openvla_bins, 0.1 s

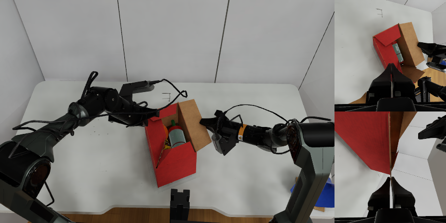R 127 39 1019, -81 -21 54, -33 -61 -72, 3. L -73 34 940, 40 30 86, 91 -10 -39, 0. Camera 980, 0 -62 -79

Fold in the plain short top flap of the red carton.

128 130 128 131 128 127 0 128 129 129 124 128 131 0
